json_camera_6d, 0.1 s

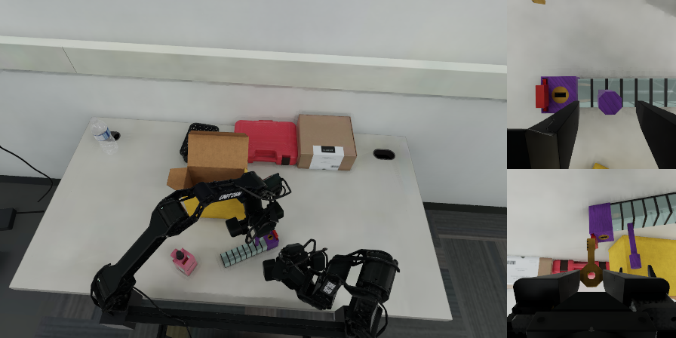R 108 268 994, -18 -32 93, -98 14 -14, 26. L 12 217 1050, 10 76 64, -92 32 -24, 44. Camera 1136, 2 -55 -84
{"right": {"position": [0.108, 0.268, 0.994], "rotation": [0.080, 0.938, 0.336, -0.980, 0.135, -0.145], "gripper": 0.026}, "left": {"position": [0.012, 0.217, 1.050], "rotation": [0.386, 0.567, -0.728, -0.917, 0.322, -0.235], "gripper": 0.044}}

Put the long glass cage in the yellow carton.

{"right": {"position": [0.108, 0.268, 0.994], "rotation": [0.080, 0.939, 0.336, -0.980, 0.135, -0.145], "gripper": 0.000}, "left": {"position": [0.012, 0.222, 1.054], "rotation": [0.386, 0.562, -0.731, -0.917, 0.320, -0.238], "gripper": 0.044}}
